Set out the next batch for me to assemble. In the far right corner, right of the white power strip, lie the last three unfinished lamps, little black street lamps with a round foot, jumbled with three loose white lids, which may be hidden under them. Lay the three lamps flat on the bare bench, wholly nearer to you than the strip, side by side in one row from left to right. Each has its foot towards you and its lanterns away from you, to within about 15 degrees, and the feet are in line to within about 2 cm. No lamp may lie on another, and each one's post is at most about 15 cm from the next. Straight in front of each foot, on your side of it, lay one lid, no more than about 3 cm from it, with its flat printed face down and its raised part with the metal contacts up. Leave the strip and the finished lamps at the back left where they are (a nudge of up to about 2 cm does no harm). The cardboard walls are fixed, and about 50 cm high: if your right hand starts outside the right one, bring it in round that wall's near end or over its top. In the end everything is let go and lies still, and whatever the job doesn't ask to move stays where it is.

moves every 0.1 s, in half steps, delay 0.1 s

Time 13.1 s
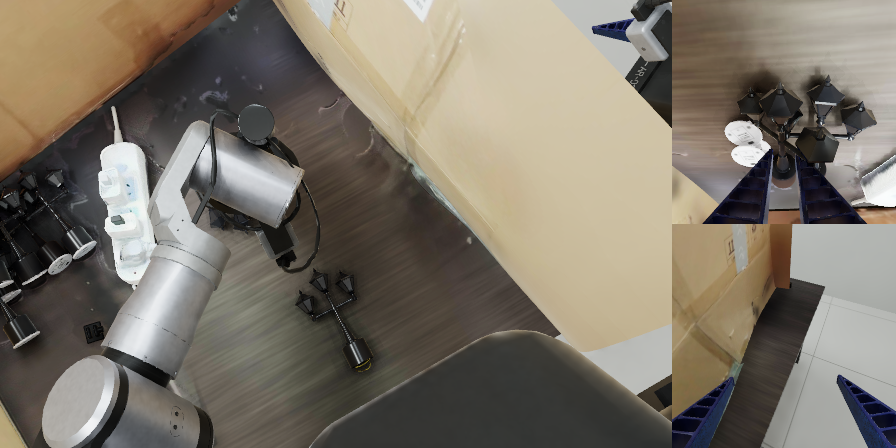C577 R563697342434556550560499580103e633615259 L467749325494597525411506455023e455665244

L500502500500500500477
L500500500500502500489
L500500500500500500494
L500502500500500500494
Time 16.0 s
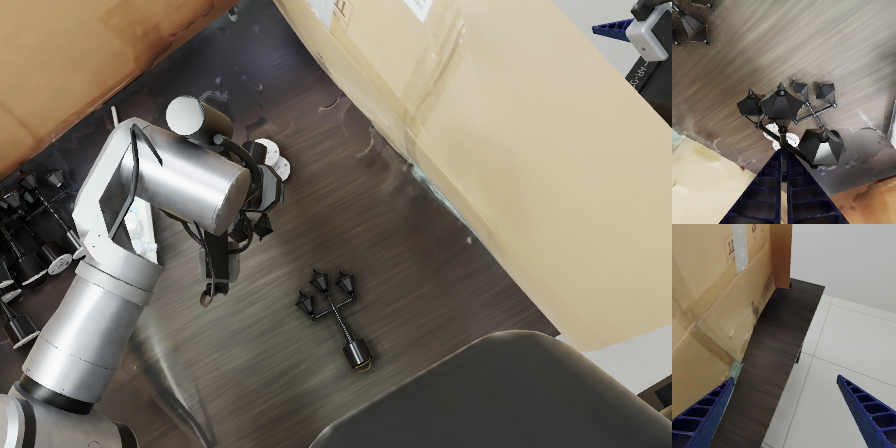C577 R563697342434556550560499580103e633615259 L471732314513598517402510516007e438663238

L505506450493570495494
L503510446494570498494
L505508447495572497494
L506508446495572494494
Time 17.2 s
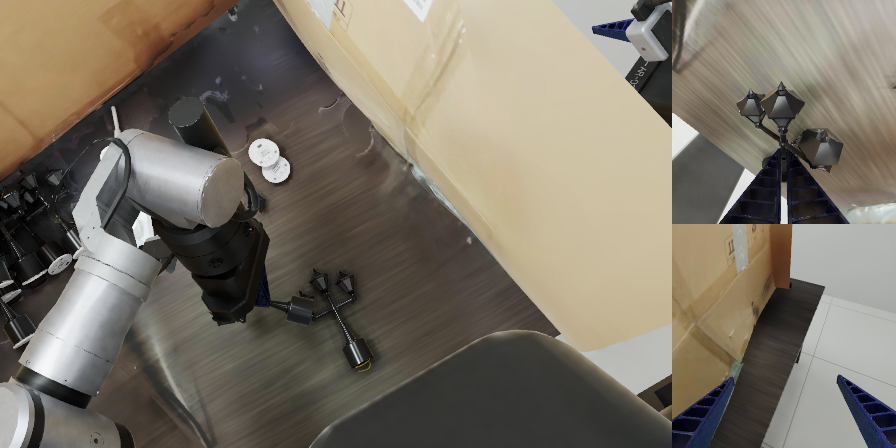C577 R563697342434556550560499580103e633615259 L476737278517594470523525594007e439661240

L506514443494574498494e509484516
L501524447496572499494
L505532447494568501494
L505540462496550502494
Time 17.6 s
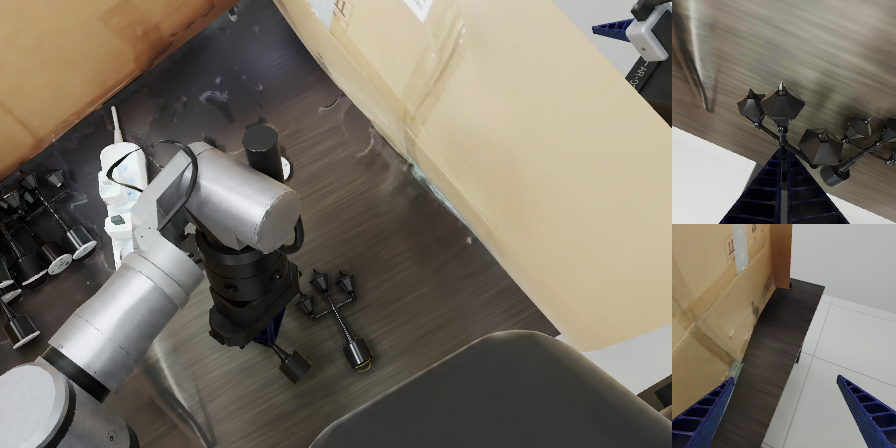C577 R563697342434556550560499580103e633615259 L477741266500592462568528568007e442660242

L502546472497534500494e519502508
L499538484499516502494e511494508
L495526497500508503494
L499516502
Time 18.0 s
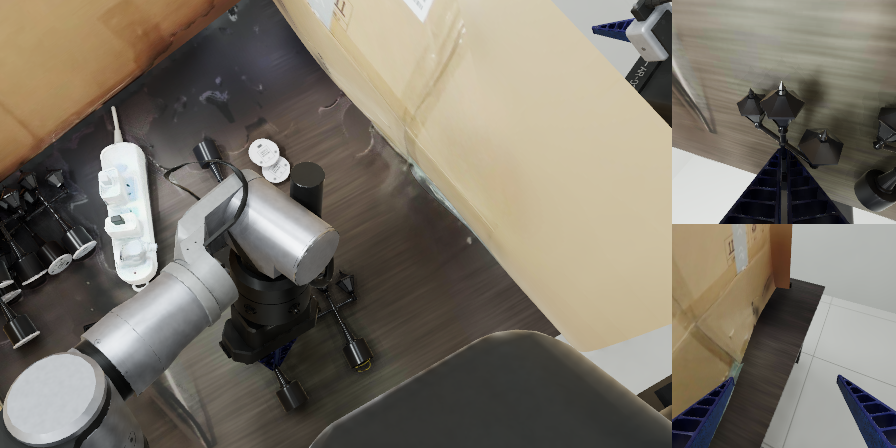C577 R563697342434556550560499580103e633615259 L478748261492592461581529551007e446661243

L499512502
L500508500500500500518
L500506500500500500518e501486508
L499504502500502500513e501486508
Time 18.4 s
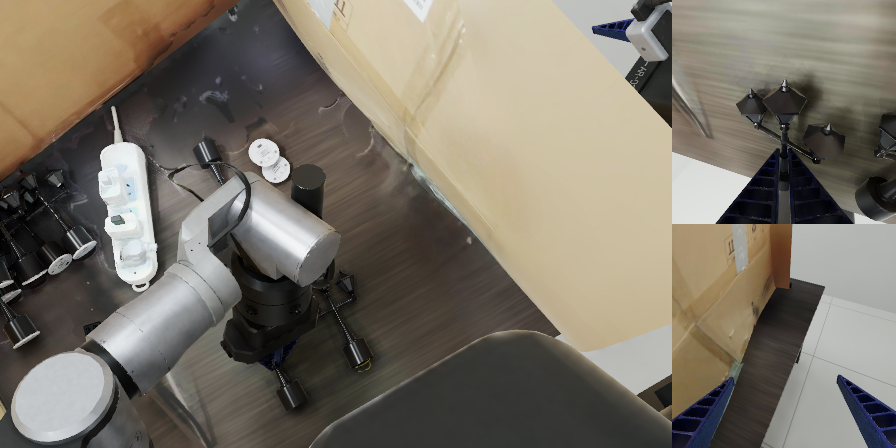C577 R563697342434556550560499580103e633615259 L478750261492592461581529551016e447661243

L491500506
L495500504
L496500502
L496500502
L496500502
L496500502
L496500502
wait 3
L499480509
L501462516502500501500
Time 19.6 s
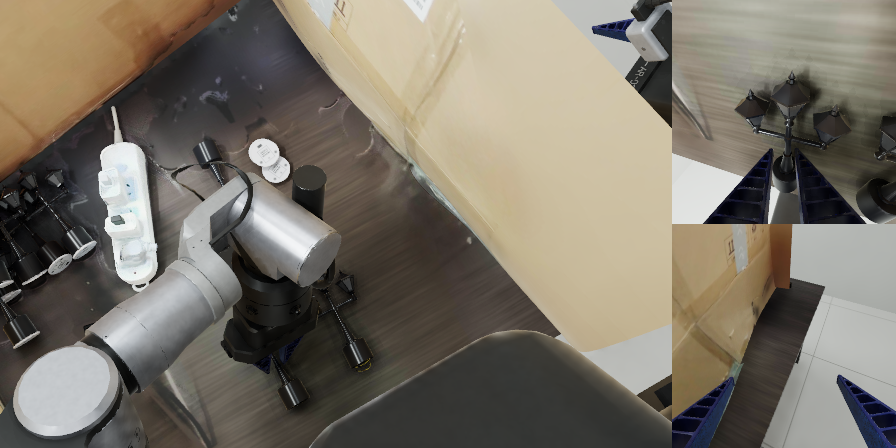C577 R563697342434556550560499580103e633615259 L477750261491592461581529550023e447659245

L500448546513504506500
L495444570522510510500
L482464602537516516500
L471488621549520524500
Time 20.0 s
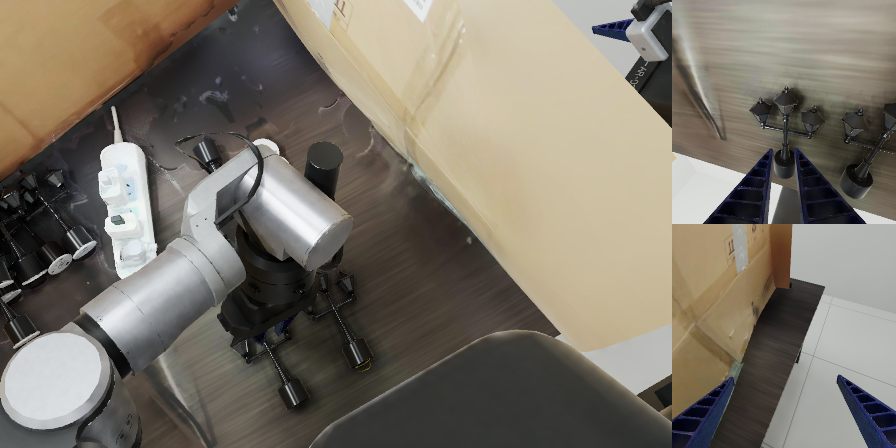C577 R563697342434556550560499580103e633615259 L476741272483595473582528550023e447653248

L470492623554520528500
L477488620557520527500
L478484616556522524500
L481484608553522522500
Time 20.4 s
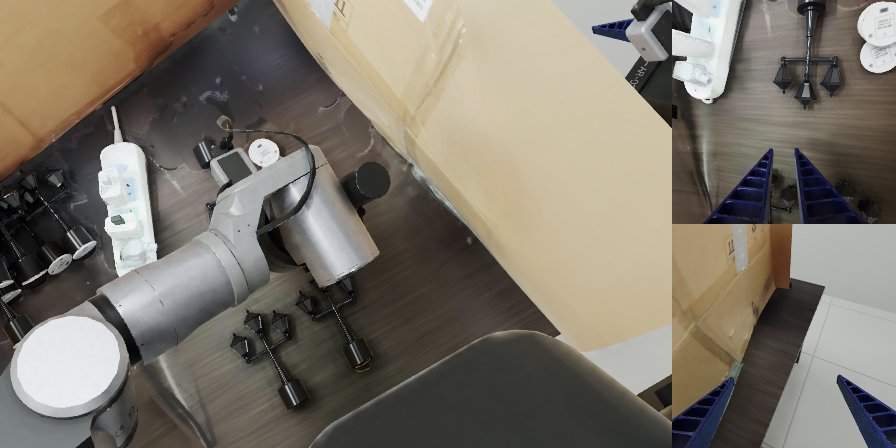C577 R563697342434556550560499580103e633615259 L468738299463592516583525549023e449648250

L482488585542516517500
L488496562531514512500
L495500531515508506500
L502504504
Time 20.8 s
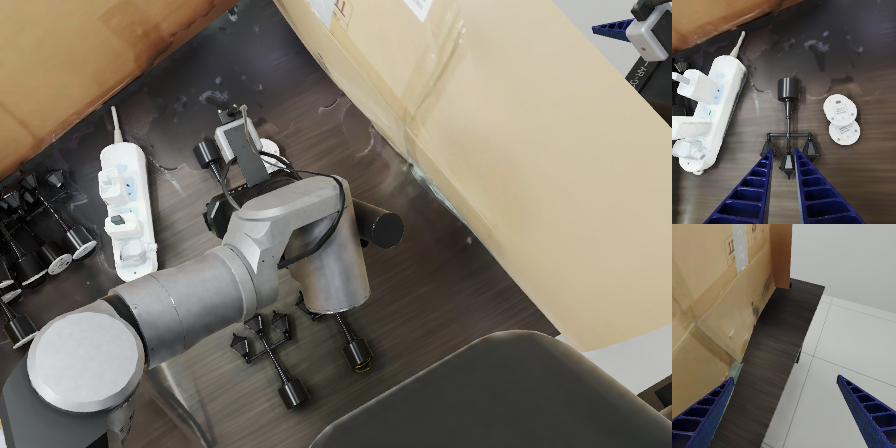C577 R563697342434556550560499580103e633615259 L464735316456578545586522546023e450647251

L506504499
L504504498
L504504498
L504504498
L504502498
L504502498
L504504498
L504504498
L504502498
L504502498
L504504498
L492530511502500494500
L480558525504502488500
L470568525502500490500
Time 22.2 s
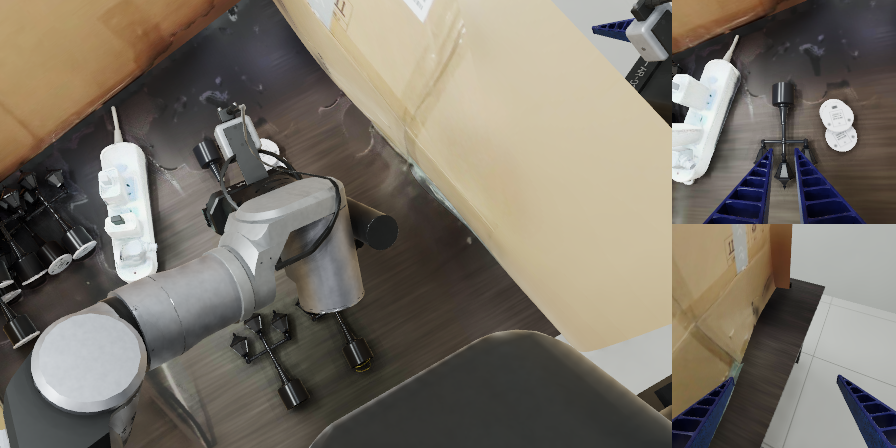C577 R563697342434556550560499580103e633615259 L464739319459578547587518545023e450649250

L468564524503498492500
L482548519
L486536512
L493522510e513524492
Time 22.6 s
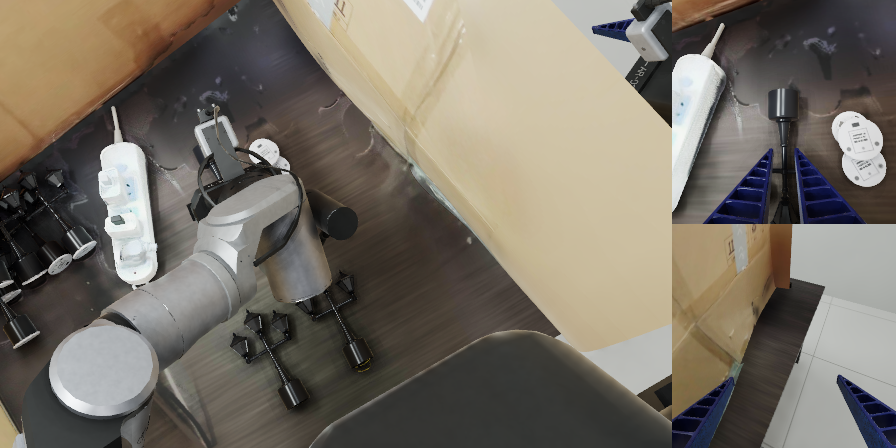C577 R563697342434556550560499580103e633615259 L459750324463579549588514545023e451655248

L495518504e509522491
L500512500500498497477
L506506499500500497477
L504502498500500500490
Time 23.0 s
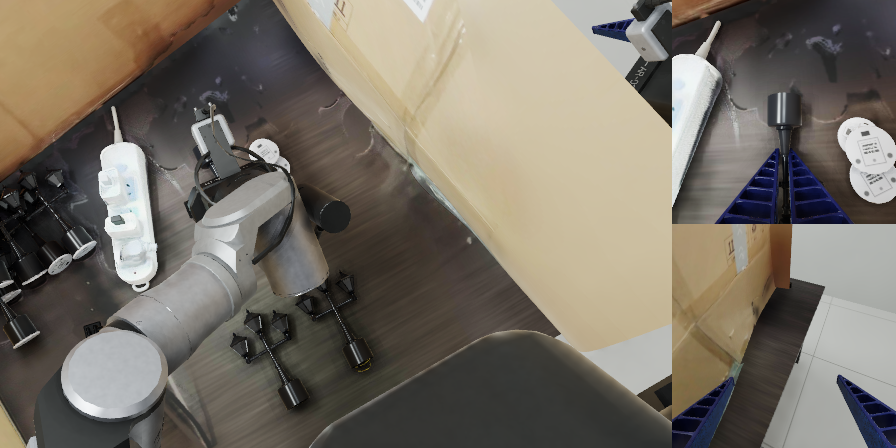C577 R563697342434556550560499580103e633615259 L457752325463579548588514545009e453658247

L504502498500500500493
L504504498500500500493
L504504498498500499493
L504484498
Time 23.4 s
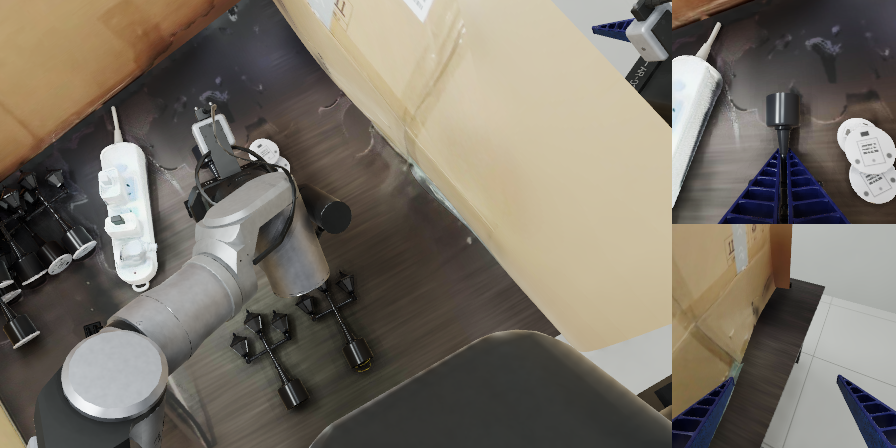C577 R563697342434556550560499580103e633615259 L457752325462579549588514545008e453658247

L504462498
L503434502
L506422502
L507448505
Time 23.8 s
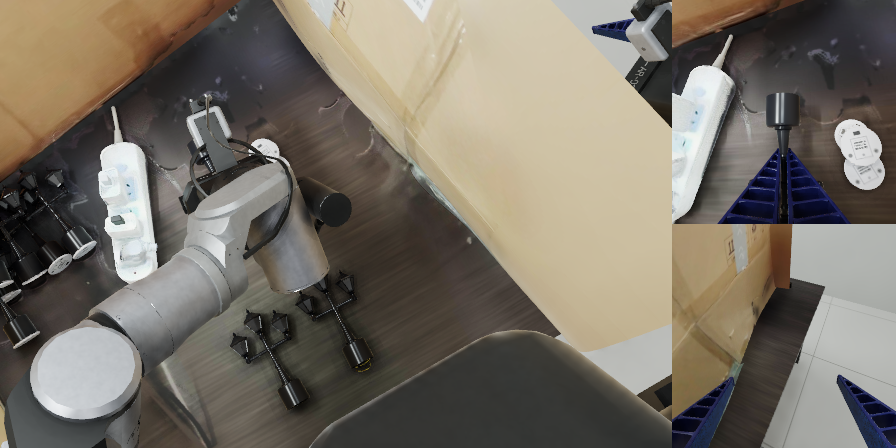C577 R563697342434556550560499580103e633615259 L457743324462579548588515545008e449654248

L508484503
L504502498
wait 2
L511482481493482493506
L520462465484466484500
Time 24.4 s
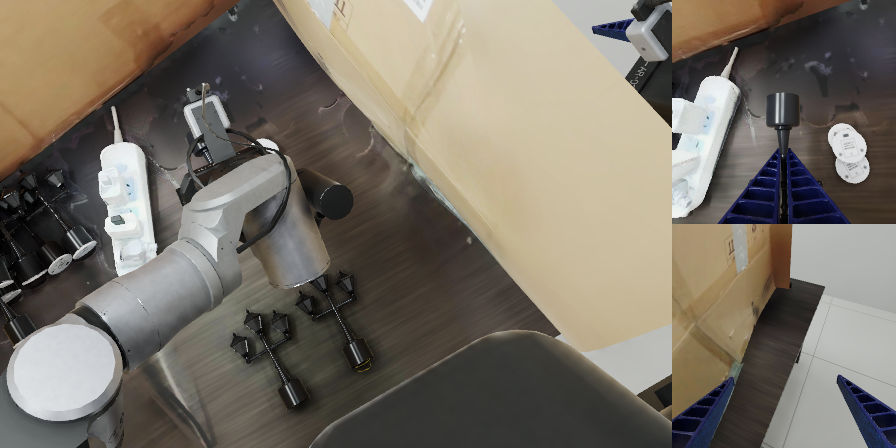C577 R563697342434556550560499580103e633615259 L457738324462580546587514547008e447650249

L536458459480452476500
L537468450478442472500
L539478447479438473500
L535480446479434473500
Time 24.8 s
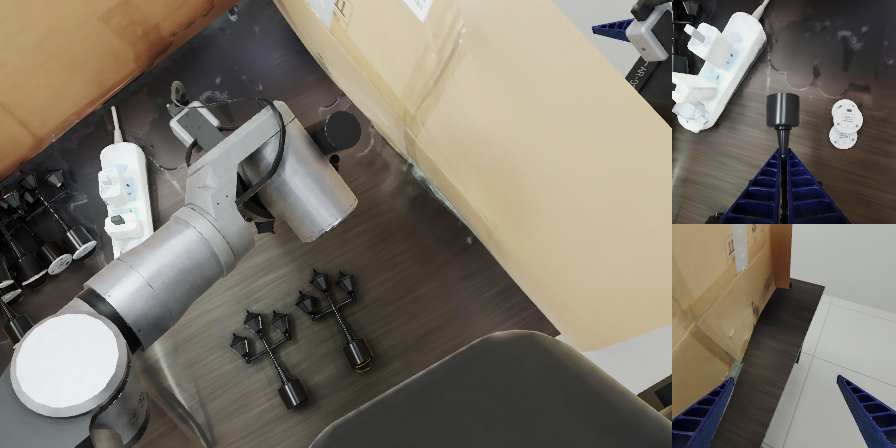C577 R563697342434556550560499580103e633615259 L464732313465592518566510574008e451647251

L539486447481434475500
L538486449482434477500
L541492448482434477500
L538496449482432480500
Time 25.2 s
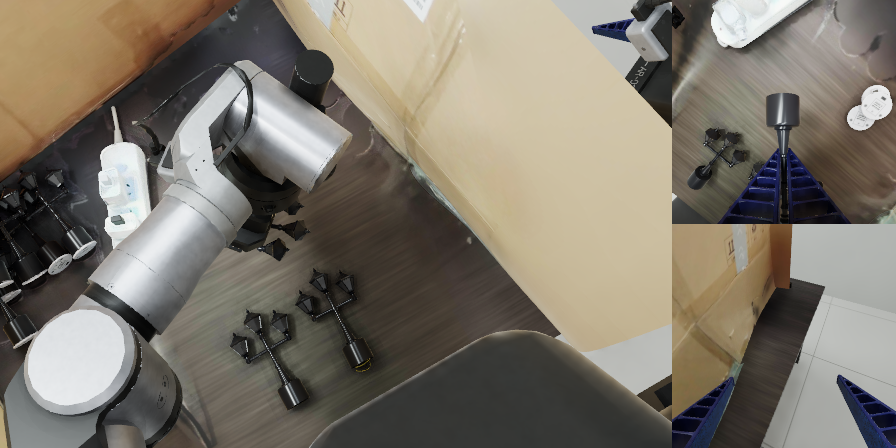C577 R563697342434556550560499580103e633615259 L472729301480598491525514596008e455647252

L540500453480430483500
L541500458480430486500
L546504462479430488500
L547506464479432488500
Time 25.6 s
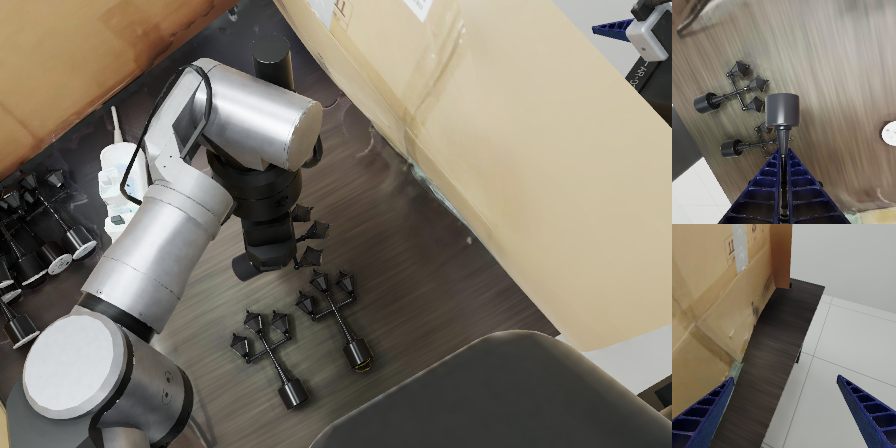C577 R563697342434556550560499580103e633615259 L481728292501596472477527593008e455649252

L551508469480432491500e487510494
L550508474480432493500e481510492
L548512480478432500500
L559514482476432496500
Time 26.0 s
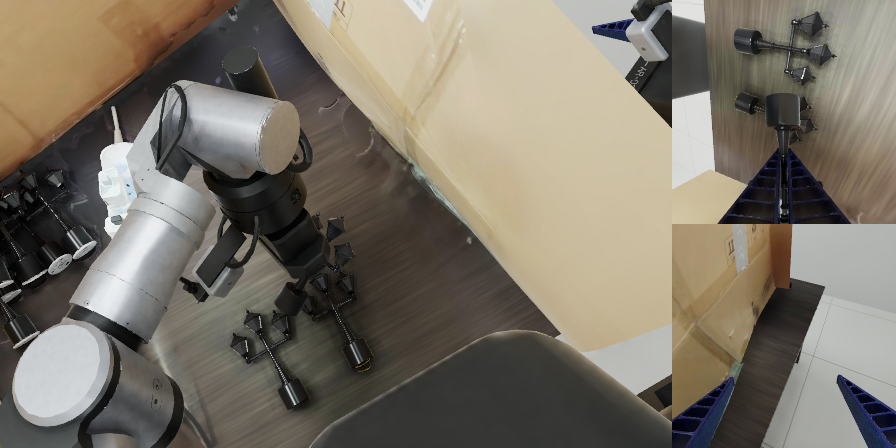C577 R563697342434556550560499580103e633615259 L491730286523591464436541564008e452652250

L568516486477434494500
L571518489476434493500
L572524492474434492500
L572530494475434490500
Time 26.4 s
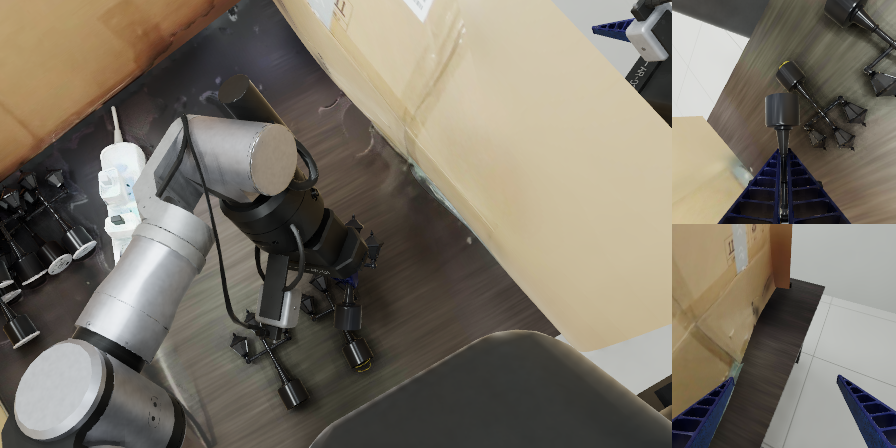C577 R563697342434556550560499580103e633615259 L505733284544583466416551517008e451659246

L574542495476440488500
L568552496478446487500
L547554496485464490500
L527550497493480493500
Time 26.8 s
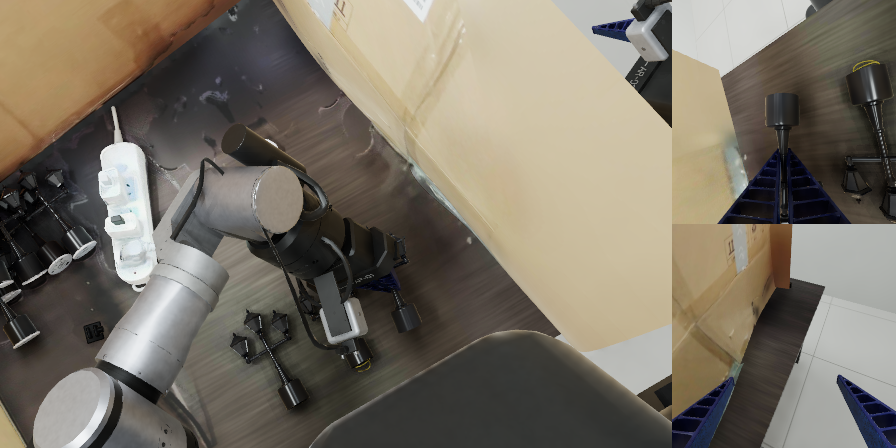C577 R563697342434556550560499580103e633615259 L519742284562574475422557474008e452668241

L512536501495490497500
L506526499e511498505
L503516500e503494507
L497514500
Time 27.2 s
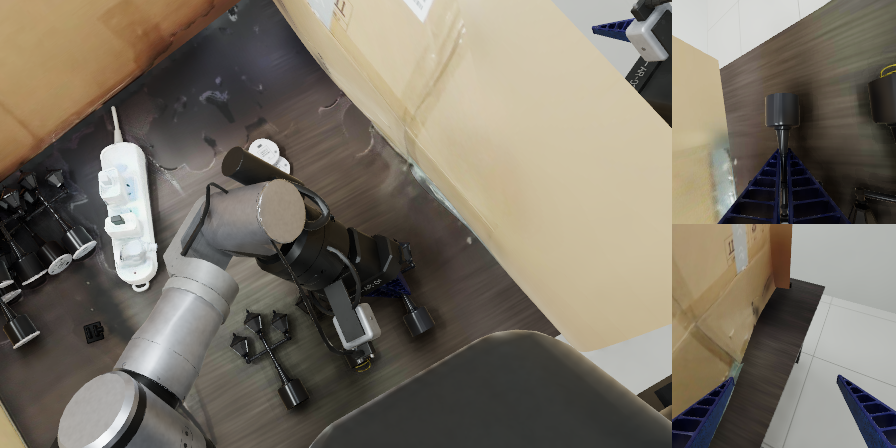C577 R563697342434556550560499580103e633615259 L522749283566571477426558466008e456671240

L500506500500498500514
L502502501500498500512
L500502500500500500507
hold
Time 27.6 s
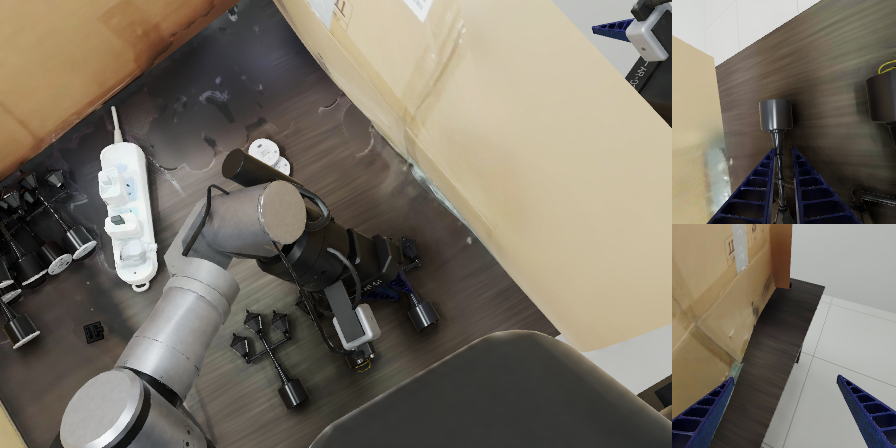C577 R563697342434556550560499580103e633615259 L521750284566572478426558466019e456670240

hold
hold
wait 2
L487482501502504501500
L473464503503506502500
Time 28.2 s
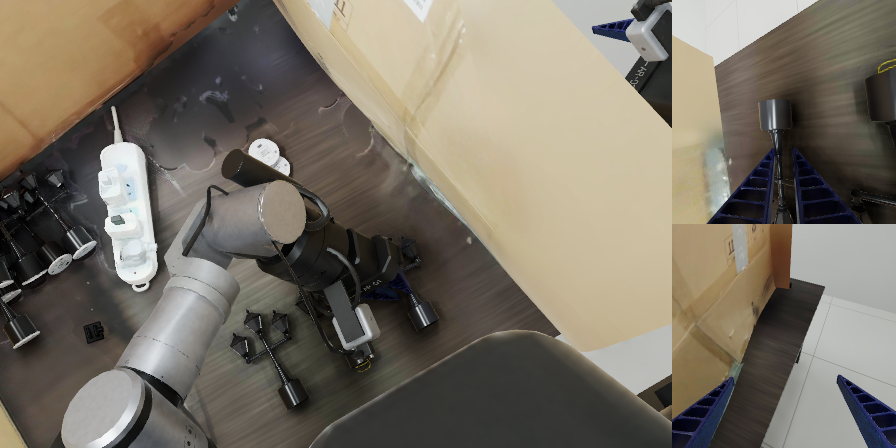C577 R563697342434556550560499580103e633615259 L521749283566572477425558467019e456670241

L449450503509526511500
L435442499513548516500
L433454498518560520500
L436474494521564522500
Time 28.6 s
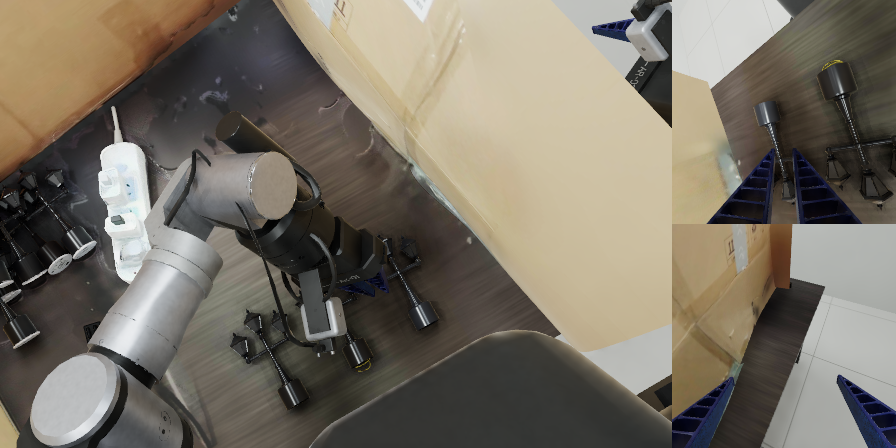C577 R563697342434556550560499580103e633615259 L511739283553579468416553491019e452663244

L446484494521568519510
L455488495522570518510
L455496498522568518511
L455498498521570515506
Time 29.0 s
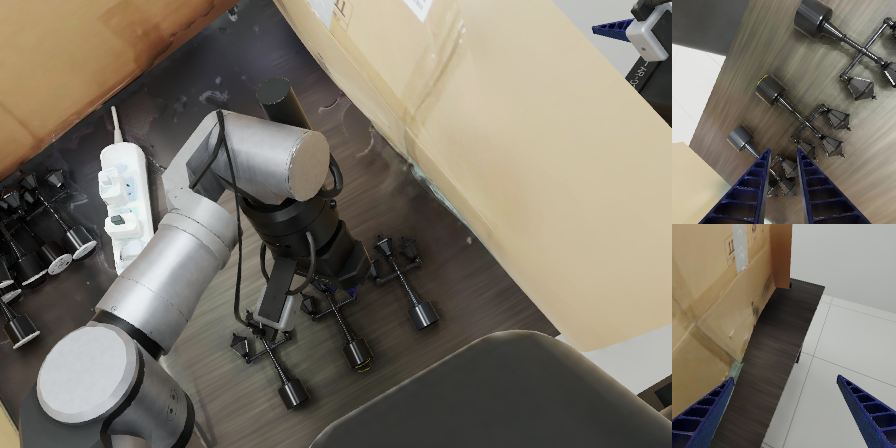C577 R563697342434556550560499580103e633615259 L500736282523590462418539542029e455655249

L457500502522570513508
L458500505524568512506
L461502507523570509507
L463502508523570509505
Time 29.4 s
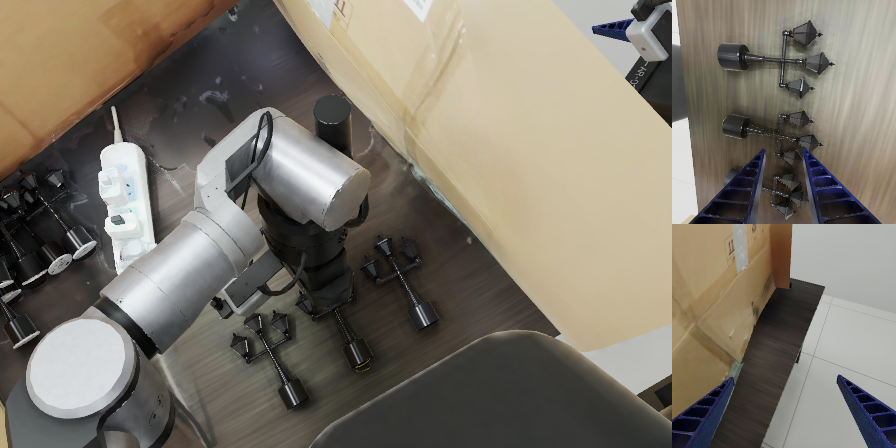C577 R563697342434556550560499580103e633615259 L491736282498596472448522582039e452651250

L463504511523570509507
L465506512523570509505
L467506516523570509507
L469506520523572509505
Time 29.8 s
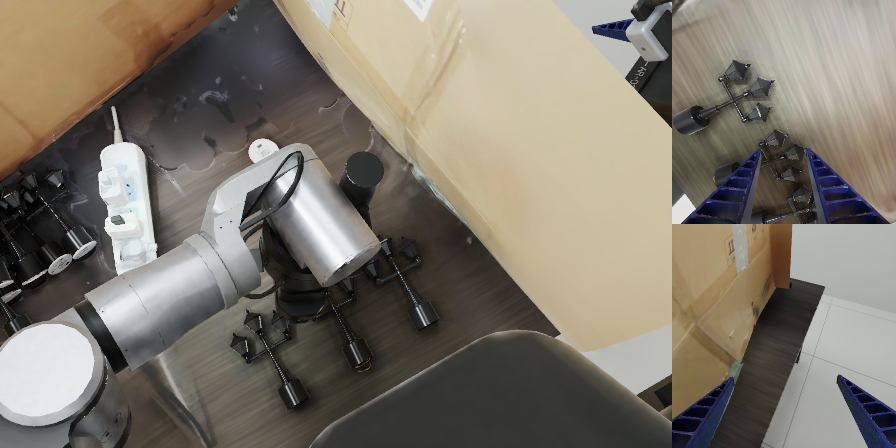C577 R563697342434556550560499580103e633615259 L483737285482598495496504600047e446648249

L471506524525570510500
L474508526524568512500
L477508533524568514500
L478506538526566518500e471506482
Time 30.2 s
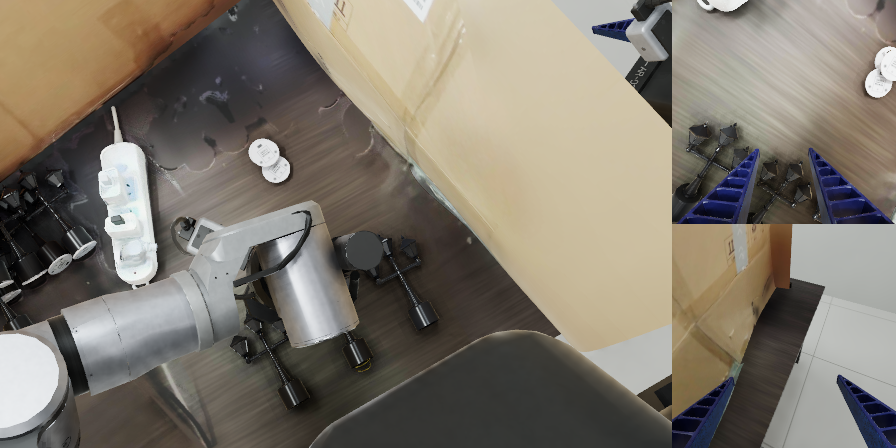C577 R563697342434556550560499580103e633615259 L478739292479595523546489588050e439645246

L484506545532560525500e483516486
L490512546535556527500
L496510551538552534500
L501508554541544536500
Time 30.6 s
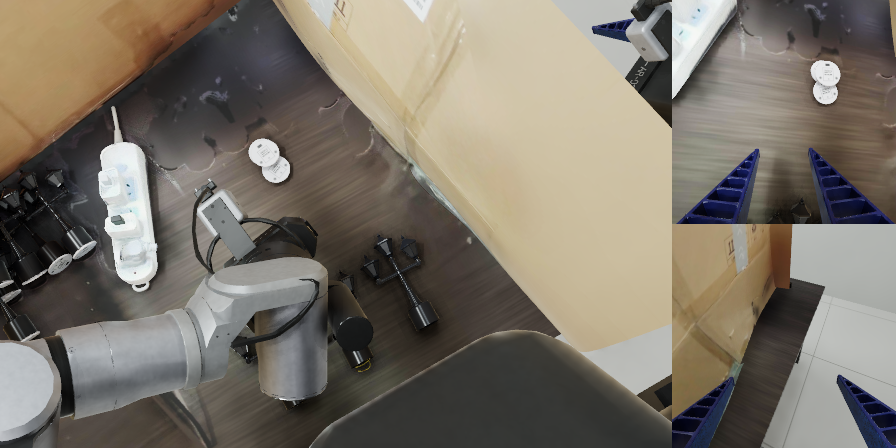C577 R563697342434556550560499580103e633615259 L474739304479580556582483555050e436648244

L509508557547536538500e522580479
L505508559550532540500e527600465
L507514542542520531500
L504508537537516528500
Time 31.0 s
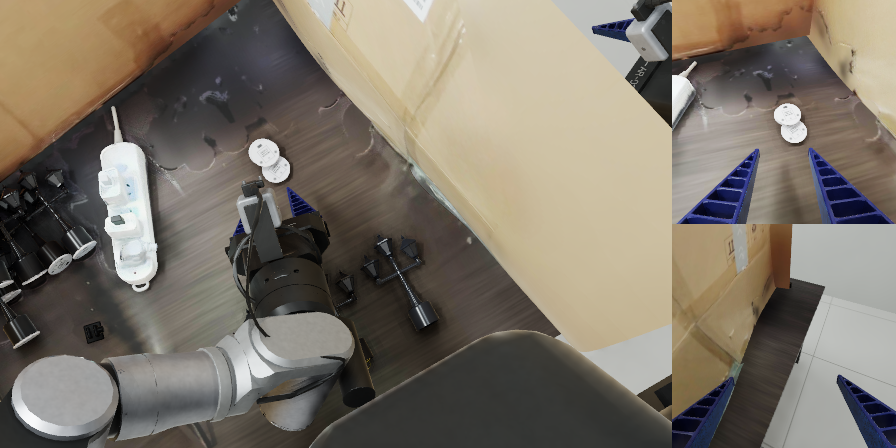C577 R563697342434556550560499580103e633615259 L476738317480548585596494526050e442660241

L502506518520508514500e518544478
L496508502e497524481
L496504499
hold
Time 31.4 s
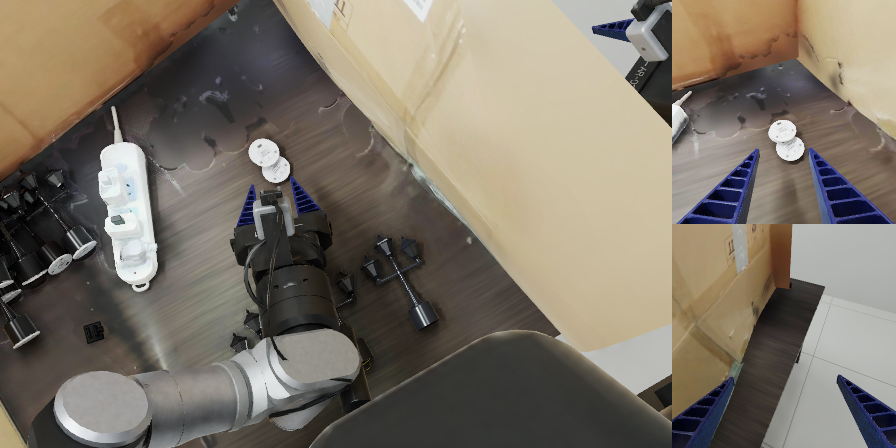C577 R563697342434556550560499580103e633615259 L477739321480535591598500521050e446668238

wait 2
L493524520
L487546540
L487546547e534540480
L485538546e534542475
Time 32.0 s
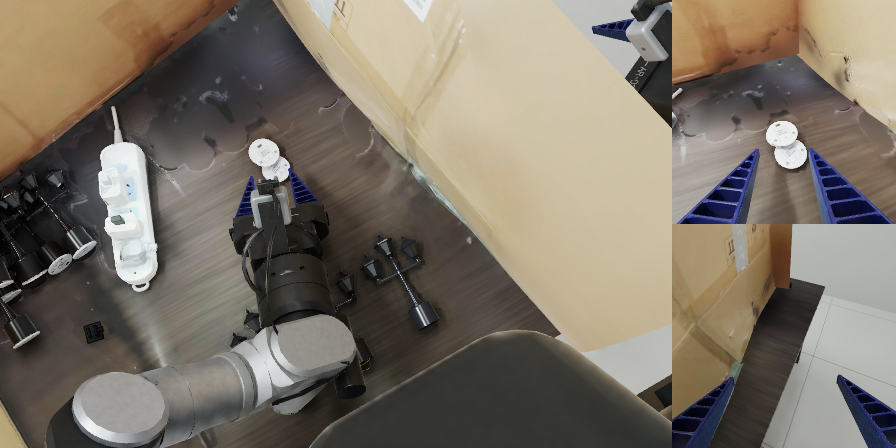C577 R563697342434556550560499580103e633615259 L476745326481535592598500520050e450671238

L484528533
L489516526
L496508519
L498504513e512516489
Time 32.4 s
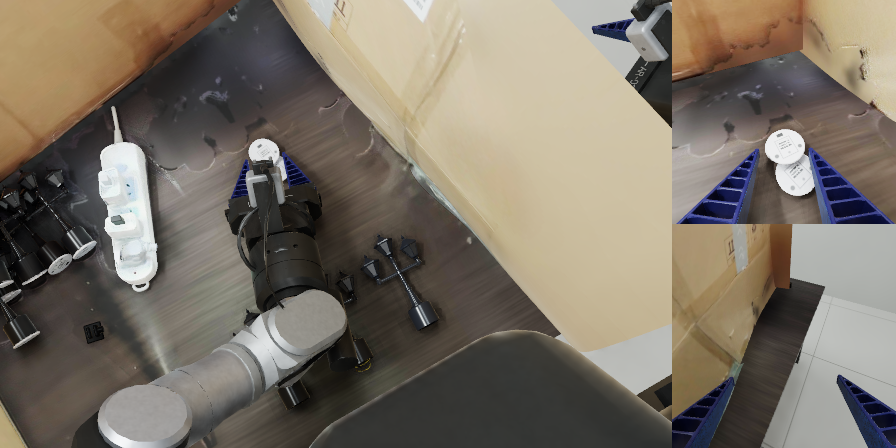C577 R563697342434556550560499580103e633615259 L473750333480536591598500521050e455676235

L500502507500498500494e505514486
L498506499498496499494
L503502500498500499488
L501502498498500499488
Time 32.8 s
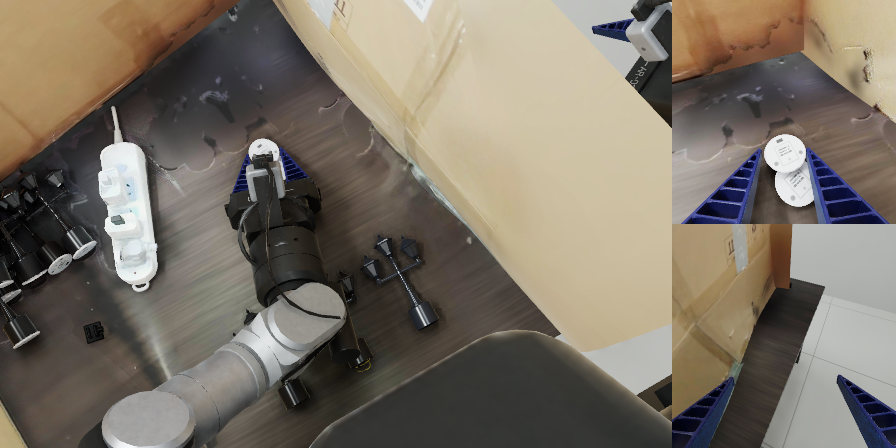C577 R563697342434556550560499580103e633615259 L473750334480536591598501522044e456677234

L500500500500500500488
L500500500501500498488
L500500500501500498494
L501500498500500500494
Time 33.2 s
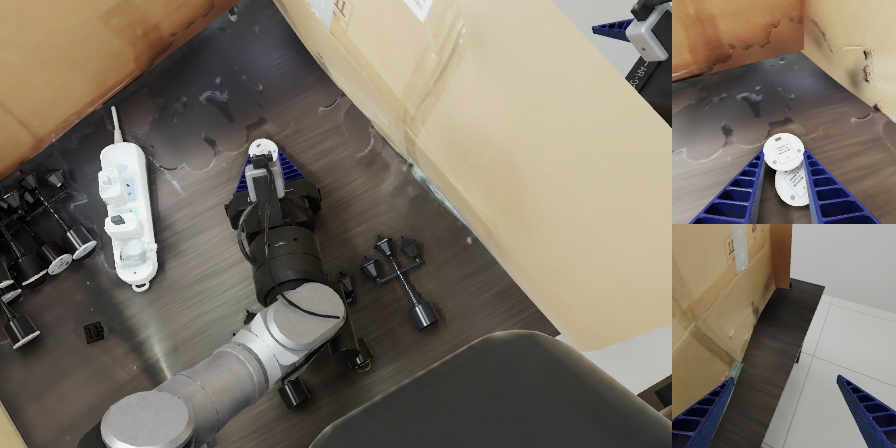C577 R563697342434556550560499580103e633615259 L473750335480536591598500521038e456677234

L501490498500500500494
L501478498500500500504
L500462503
L502454504
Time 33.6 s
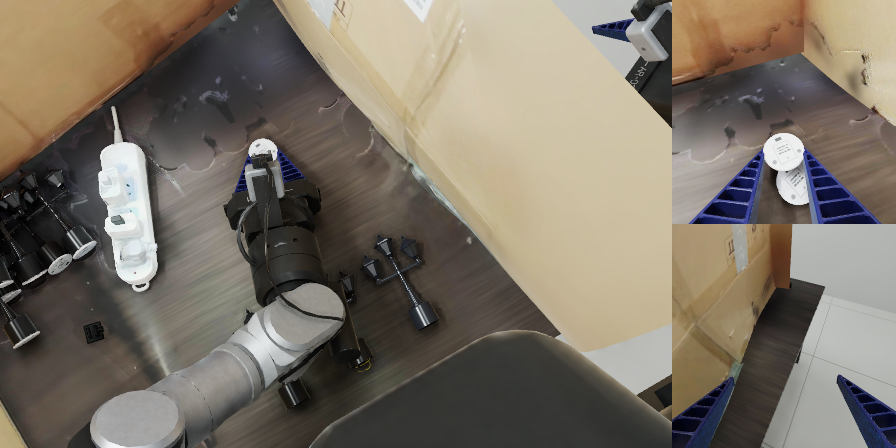C577 R563697342434556550560499580103e633615259 L473747334480536591598501522038e454676234

L503470502
L504488501e492502494
hold
hold
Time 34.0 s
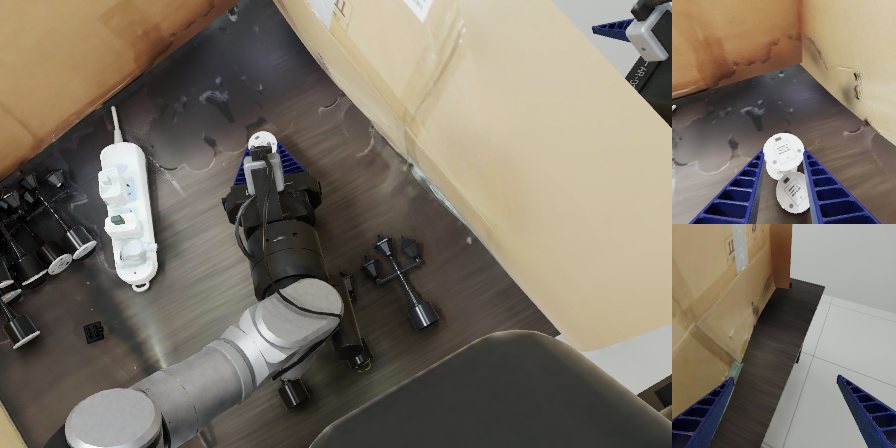C577 R563697342434556550560499580103e633615259 L473742334480535591598500521038e450674235

hold
hold
L515492471485496497509
L530482443471490492500
L560478417458488483500
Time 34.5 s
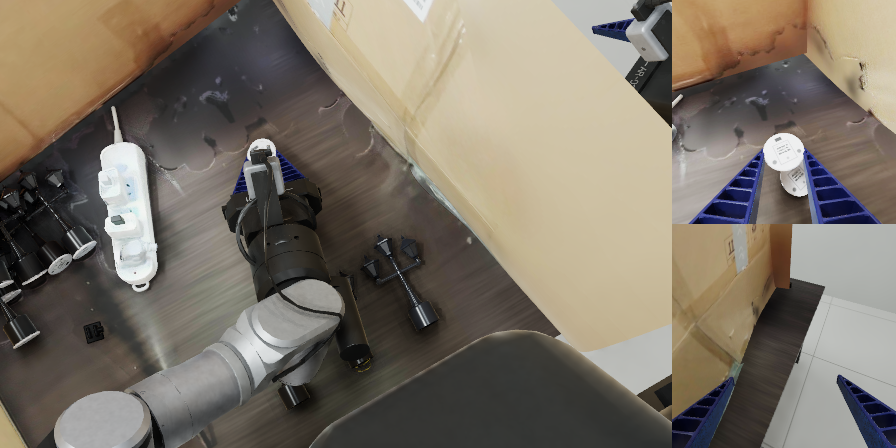C577 R563697342434556550560499580103e633615259 L474742330477543587597501525038e448674234

L569490397448486481500
L573488392443488477500e507500505
L573488392441488476500e517506504
L572486387441490473500
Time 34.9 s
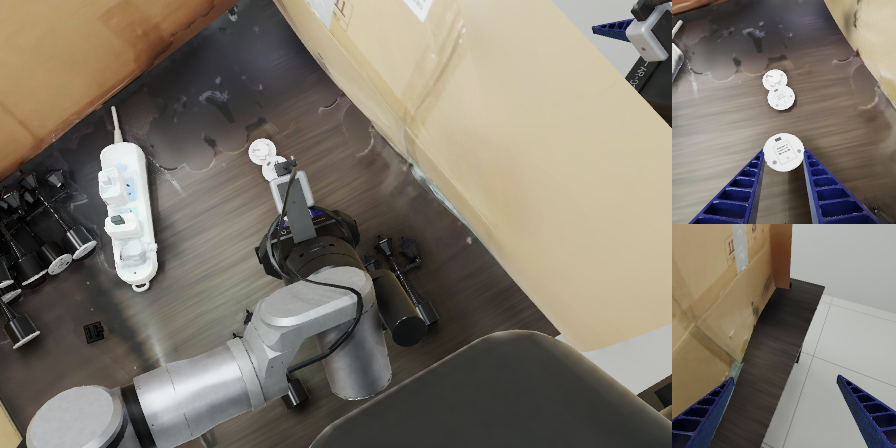C577 R563697342434556550560499580103e633615259 L486741308477577560594501534038e447671236

L569482387438494474500
L563482388438494474500
L562482390439494472500
L558492385439492472500e511496508
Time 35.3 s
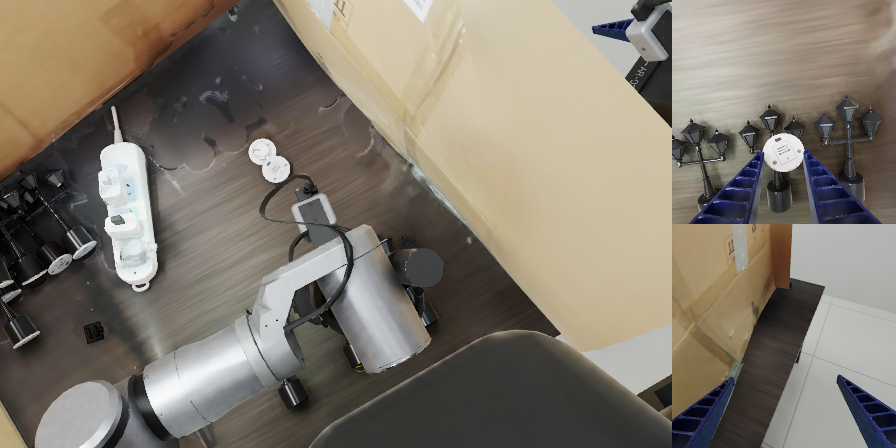C577 R563697342434556550560499580103e633615259 L500739283493598518592500539038e451671238

L555500382439488472500e508500503
L549510388442488474500
L548520385442486472500
L534536409451488476500
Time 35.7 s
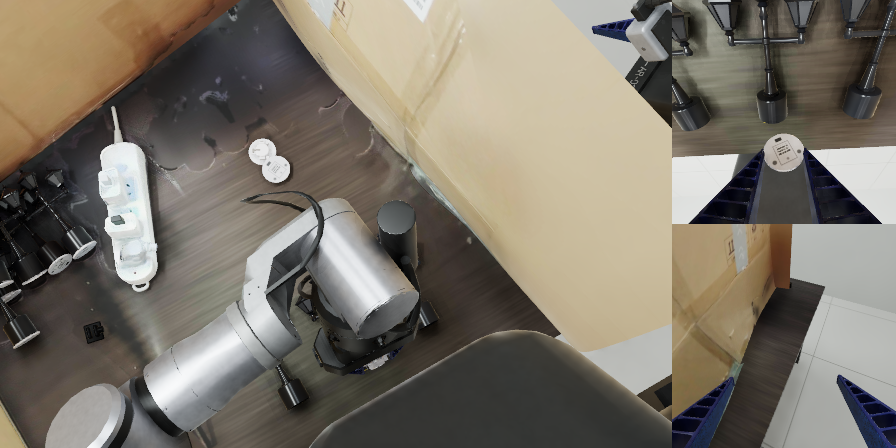C577 R563697342434556550560499580103e633615259 L512739258514596474589499546038e453673237

L520546436462490481500e502514487
L509542472476492488500e499494504
L489538502491496499500
L486526517
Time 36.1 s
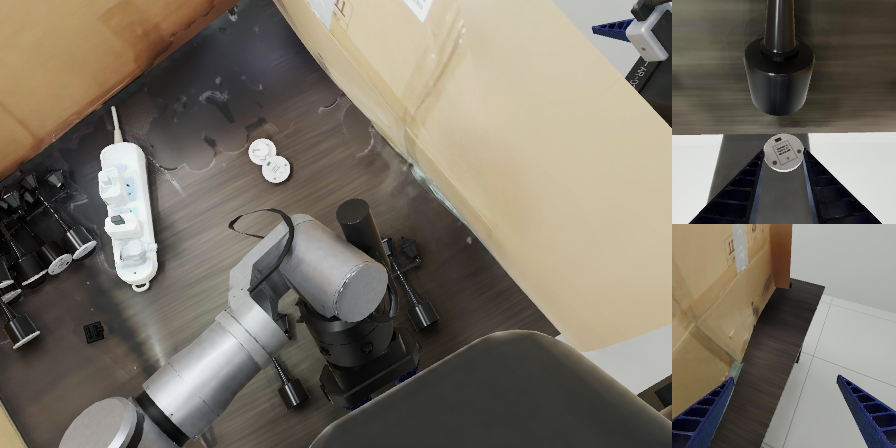C577 R563697342434556550560499580103e633615259 L515747247528585455586500551038e454676234

L489520519
L488516524e506478523
L486516524e504476525
L482510519
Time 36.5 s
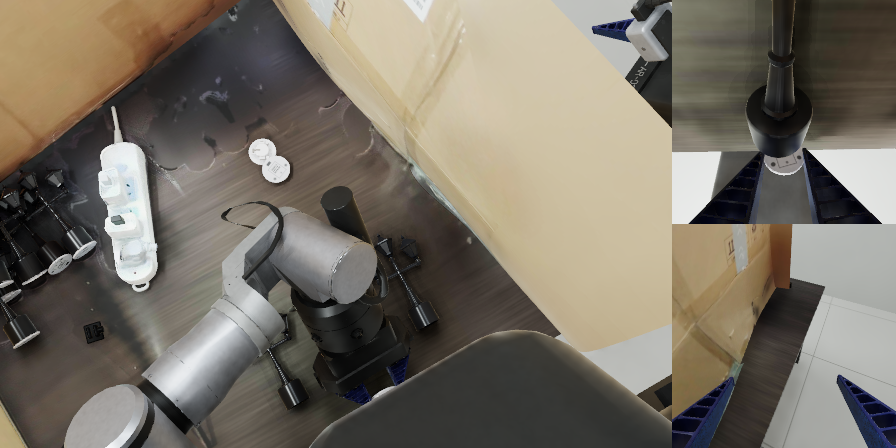C577 R563697342434556550560499580103e633615259 L514751251529584454586499552038e455674237

L488504514
L494500513500502500514
L494498513500500500510
L498488510
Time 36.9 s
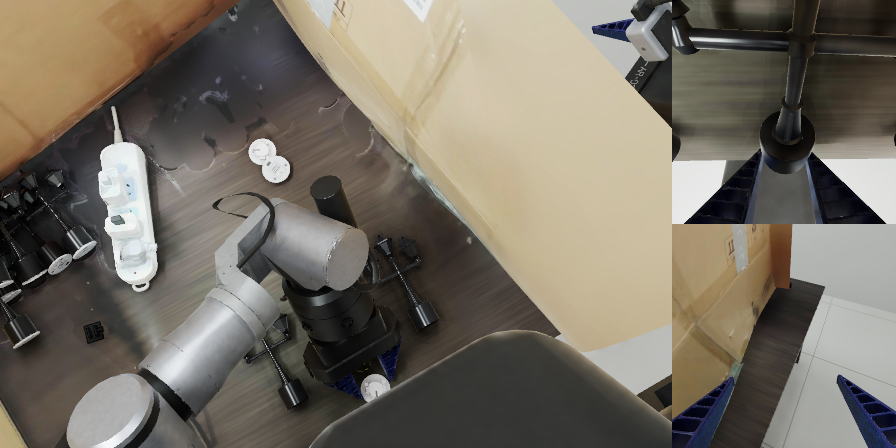C577 R563697342434556550560499580103e633615259 L511753254528585454586500551045e456672239

L499478509e491476516
L498484506e490478515
L492496504
hold
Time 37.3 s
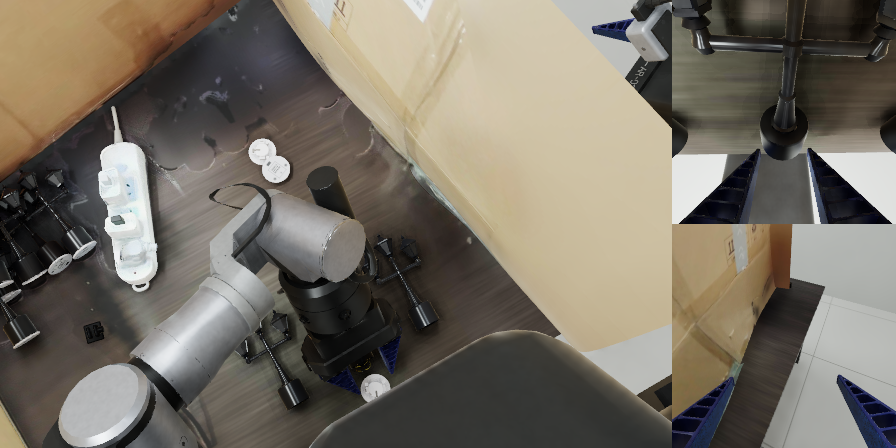C577 R563697342434556550560499580103e633615259 L510750256528584454586500552048e455669241

hold
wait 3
L498480503
L495460507503502502500
L487448532521504508500
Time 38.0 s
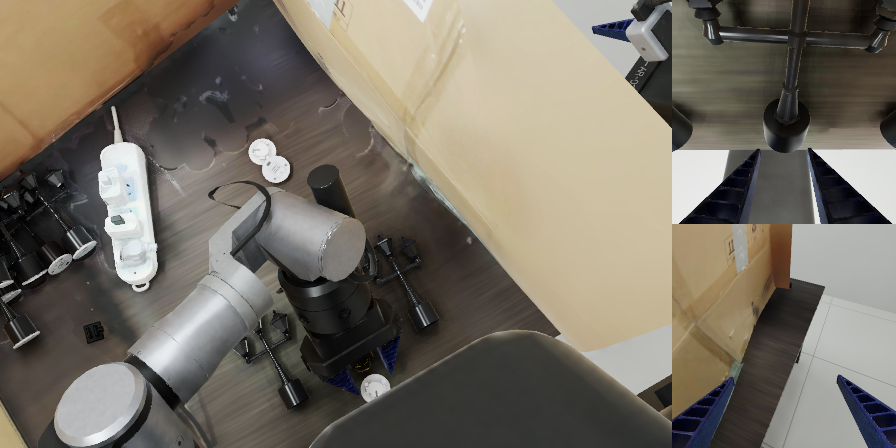C577 R563697342434556550560499580103e633615259 L510747256527585454586500552048e453668241

L481444552540506513500
L475468568555508519500
L474494572563510522500
L472508568563510525500
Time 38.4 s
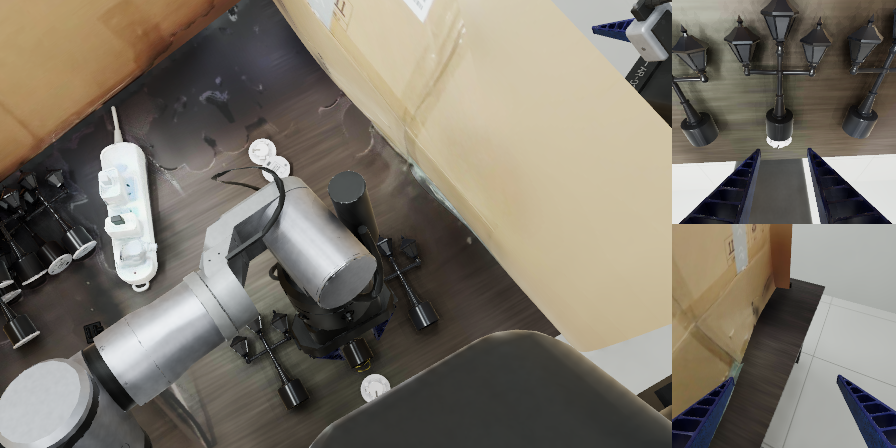C577 R563697342434556550560499580103e633615259 L504740268515597483587495549048e444661242

L472510568563508525500
L473506567563506525500
L471502565562506526500
L467498572561510528504
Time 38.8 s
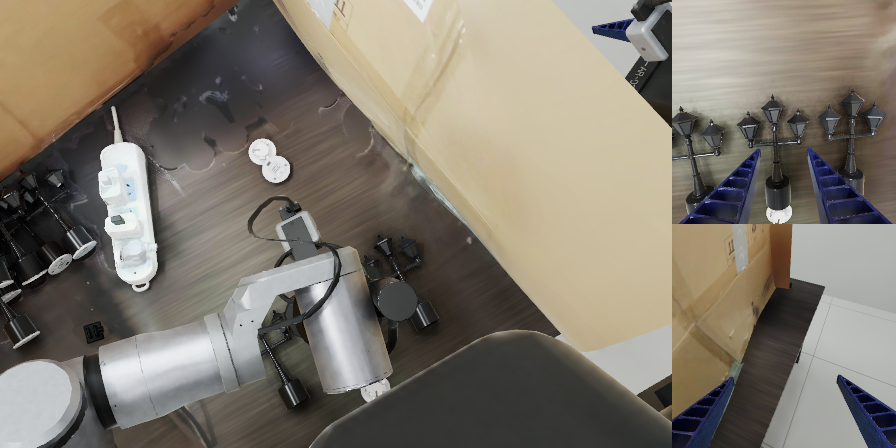C577 R563697342434556550560499580103e633615259 L497741285496595530590491543048e441659241

L463498577558512528500
L457500587557518527500
L450506597557522527500
L443512599553526525500e487544462
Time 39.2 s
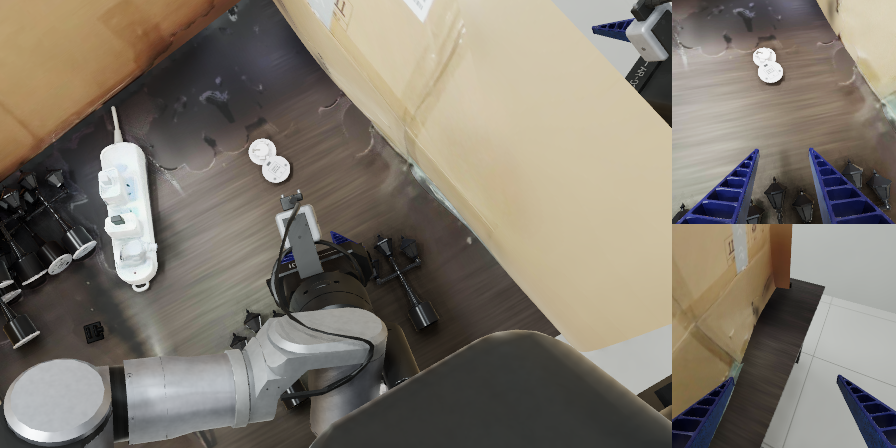C577 R563697342434556550560499580103e633615259 L489740304485569570596492528051e442662240

L443516599548528522500e483550451
L443522578536522515500
L454518563526518511500
L473510532513510506500
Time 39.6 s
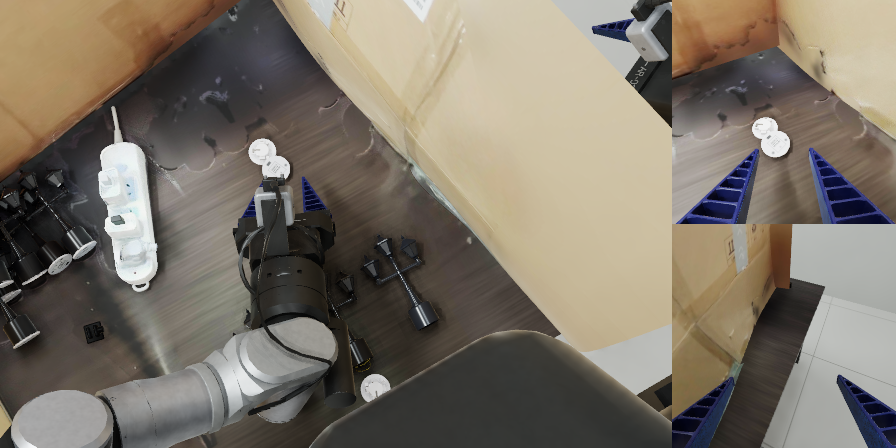C577 R563697342434556550560499580103e633615259 L480741323494541591600498508051e440669234

L491508506e499516484
L504502498e498514486
hold
hold
